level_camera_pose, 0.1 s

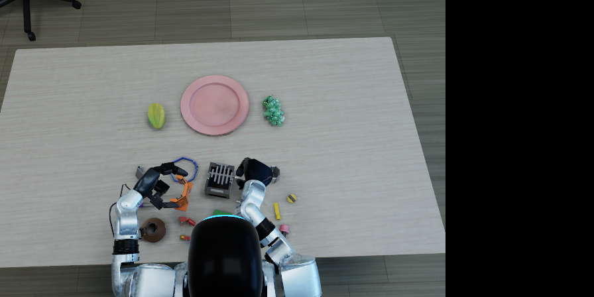R 38 1003 316, -69 71 12, 18 0 98, 6, tips -50 77 117, -46 88 124, -62 41 42. L -132 914 257, 94 26 -20, 20 2 98, 79, tips 11 40 134, 14 131 131, 45 43 58. Camera 1082, -1 92 38, 100 1 0
R510751329431571512518500598006t500500500i500500500m500500500 L467729314594526480520502598079t500500500i500500500m500500500

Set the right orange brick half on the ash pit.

R508750329430571512517500599000 L467729314594526480520502598036
